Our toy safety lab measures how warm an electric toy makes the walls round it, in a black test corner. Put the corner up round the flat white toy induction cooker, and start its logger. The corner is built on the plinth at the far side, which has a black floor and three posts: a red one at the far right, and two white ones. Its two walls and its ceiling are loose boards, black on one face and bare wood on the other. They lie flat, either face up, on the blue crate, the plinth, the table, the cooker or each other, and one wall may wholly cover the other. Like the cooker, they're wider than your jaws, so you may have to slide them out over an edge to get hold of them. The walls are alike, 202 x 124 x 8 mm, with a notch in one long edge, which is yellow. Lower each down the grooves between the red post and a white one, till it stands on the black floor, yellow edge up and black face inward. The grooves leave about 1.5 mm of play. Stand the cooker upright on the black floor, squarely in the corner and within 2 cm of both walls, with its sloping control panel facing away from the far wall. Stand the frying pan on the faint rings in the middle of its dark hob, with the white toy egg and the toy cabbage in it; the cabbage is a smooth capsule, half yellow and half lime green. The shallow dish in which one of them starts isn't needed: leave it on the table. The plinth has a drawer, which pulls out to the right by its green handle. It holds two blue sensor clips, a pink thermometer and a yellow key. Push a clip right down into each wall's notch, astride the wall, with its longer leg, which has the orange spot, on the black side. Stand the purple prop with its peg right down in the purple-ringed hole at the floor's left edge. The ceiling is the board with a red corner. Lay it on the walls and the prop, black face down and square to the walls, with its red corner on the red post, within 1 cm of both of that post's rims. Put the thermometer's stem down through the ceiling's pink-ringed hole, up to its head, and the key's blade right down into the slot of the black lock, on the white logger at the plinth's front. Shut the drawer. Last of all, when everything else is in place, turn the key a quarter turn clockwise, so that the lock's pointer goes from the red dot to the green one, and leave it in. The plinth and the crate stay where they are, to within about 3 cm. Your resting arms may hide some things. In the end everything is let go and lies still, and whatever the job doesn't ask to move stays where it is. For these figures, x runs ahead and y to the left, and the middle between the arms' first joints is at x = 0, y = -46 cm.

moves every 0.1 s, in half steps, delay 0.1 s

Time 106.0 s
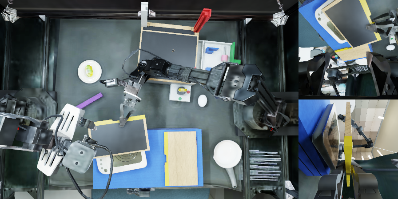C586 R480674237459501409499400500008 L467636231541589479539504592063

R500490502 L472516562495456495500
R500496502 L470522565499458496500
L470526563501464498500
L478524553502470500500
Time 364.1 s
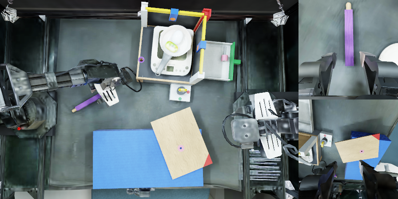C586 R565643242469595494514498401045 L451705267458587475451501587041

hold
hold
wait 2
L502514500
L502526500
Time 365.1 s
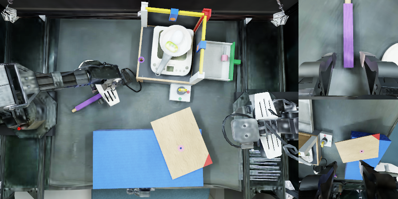C586 R565643242469595494514498401045 L450711268457587476451500587041

L500514500
L500510500
hold
hold
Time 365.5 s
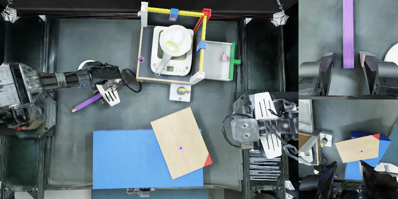C586 R565643242469595494514498401045 L450714268457587476451500587041

hold
hold
L500498498498500500460
L500498500500500500460
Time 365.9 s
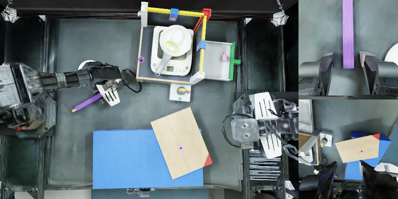C586 R565643242469595494514498401045 L450714268457587476451500587034

L502500500500500500473
L502500500500500500483
L500500500500500500483
L500500500500500500483
L502482500
L500464500
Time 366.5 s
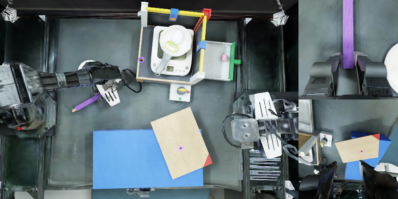C586 R565643242469595494514498401045 L450714268457587475451501587018

L502450500
L507440502
L511456504
L511472504503498495490
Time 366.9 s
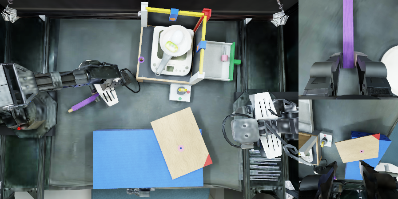C586 R565643242469595494514498401045 L449708267455585474452501587018

L511486504
L511486504503498495490
L509486504503500495490
L511488504503500495490
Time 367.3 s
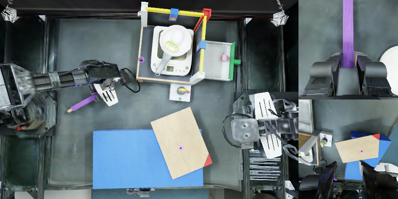C586 R565643242469595494514498401045 L449707267455586474451501587018

L509492504
L506494501
hold
hold
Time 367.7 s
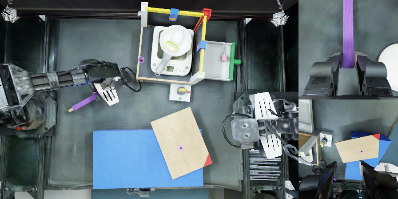C586 R565643242469595494514498401045 L450705268456586475451500587018

hold
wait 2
L506476507507498488490
L512452516515496476490
L515452521521494466490
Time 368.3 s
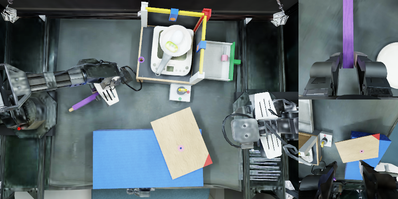C586 R565643242469595494514498401045 L451704268458588476451500587018

L516466523523494466490
L516480523525494465490
L518484524525494465490
L521486526525494465490
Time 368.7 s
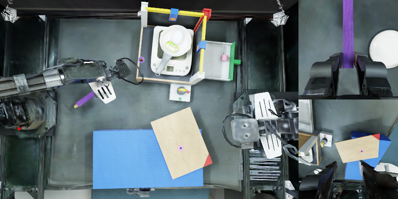C586 R565643242469595494514498401045 L456695273482598490447499585018

L525486527525496465490
L527484526525496465490
L529484526525498465490
L531484526527498465490
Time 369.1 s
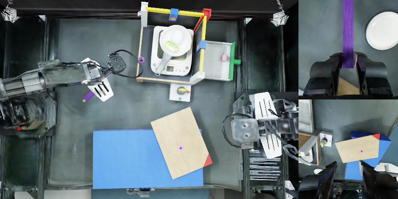C586 R565643242469595494514498401045 L461690279505600505443498582018

L535482527527498465490
L538478528527498465490
L540476530527498465490
L543472533527498465490
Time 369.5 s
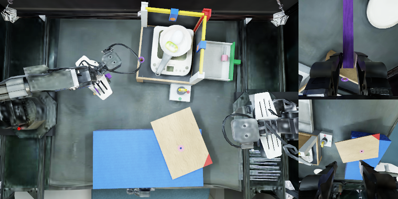C586 R565643242469595494514498401045 L468684285526594522439498580018

L547470532527500467490
L553466535527500467490
L555462534527502467490
L565452538529502466490
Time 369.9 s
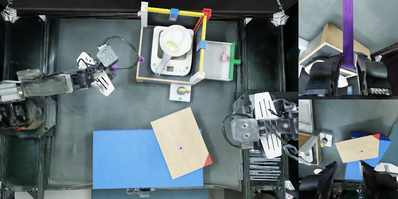C586 R565643242469595494514498401045 L476676292545581537436500577018

L569448541529502468490
L582440544529504468490
L594434548530506470490
L577458537524506480490
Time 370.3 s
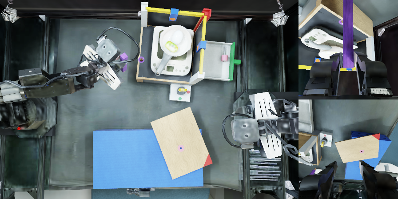C586 R565643242469595494514498401045 L488664299560562551434502575018

L553488524514506490490
L535506516510504498490
L528512514506504499490
L524514513
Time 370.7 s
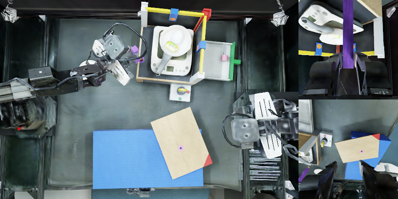C586 R565643242469595494514498401045 L496659303566552554436501577018

L522514513504502499490
L522512515
L519512512504502501490
L514514509
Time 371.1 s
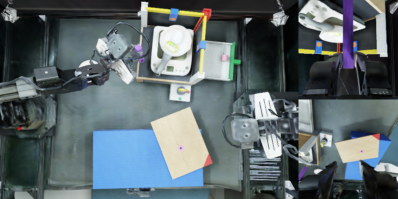C586 R565643242469595494514498401045 L499659304567550555436501577018

L508514506
L506516507
L505514505
L503514505
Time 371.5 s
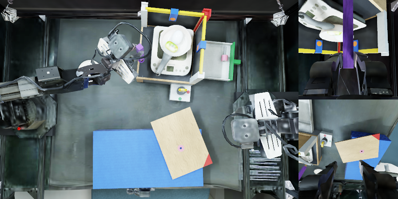C586 R565643242469595494514498401045 L499659305567549555437500577018

L503510505
L503506503
hold
hold
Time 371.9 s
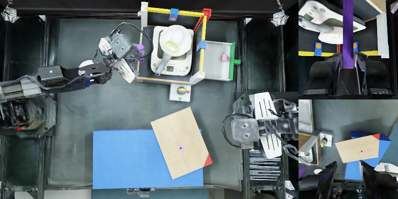C586 R565643242469595494514498401045 L500660306567550555437499577018

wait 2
L500502500
L500508500502500500490
L498512499
L498516499
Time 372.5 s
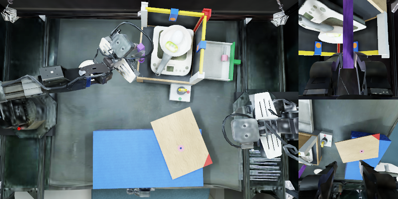C586 R565643242469595494514498401045 L500660306567549555436500577018

L495524497
L495526495
L495526495
L495526495
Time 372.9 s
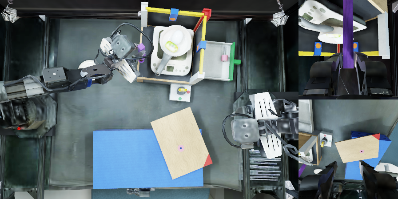C586 R565643242469595494514498401045 L501661306568548556436500577018

L495526495
L493526496
L492528494
L492526494
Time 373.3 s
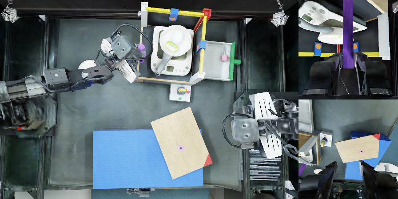C586 R565643242469595494514498401045 L501662306568547556437500577018

L492526494
L492526494
L492526494
L492526494
L493524496
L493524496
L493524496
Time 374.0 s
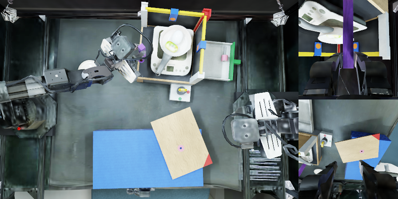C586 R565643242469595494514498401045 L501662306568547556437500577018

L493524496
L493524496
L493524496
L493524496
L493524496
L493524496
L493524496
L490520494
L486516493
L485516497
L484516502
L489516496
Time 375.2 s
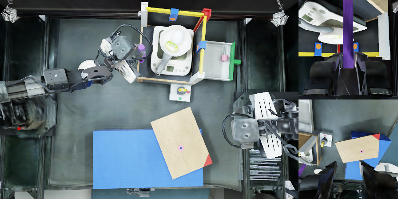C586 R565643242469595494514498401045 L501662306568547556437500578018

L492516492
L494516485
L496516484
L496520491
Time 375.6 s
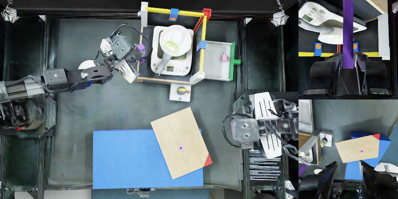C586 R565643242469595494514498401045 L501662306568548556437500577018

L497524497
L496520501
L496520499
L496522499
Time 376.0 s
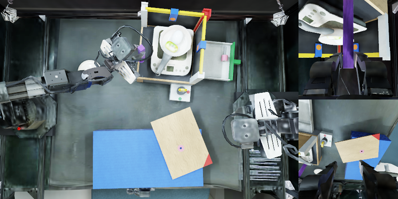C586 R565643242469595494514498401045 L501663306568548556437499578018

L496520499
L494520499
L494520499
L494520499
L494520499
L494520499
L494520499
L494520499
L494520499
L494520499
L494520499
L496510499
L498502499498500500490
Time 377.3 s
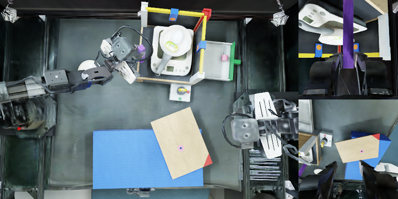C586 R565643242469595494514498401045 L501663306568548556437499578018

L500488498
L502476500
L498472500
L494472501500498498490
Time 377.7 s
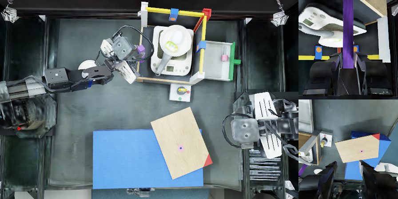C586 R565643242469595494514498401045 L501664306567550555437499578018

L494472499
L496474501
L498476500
L500476500
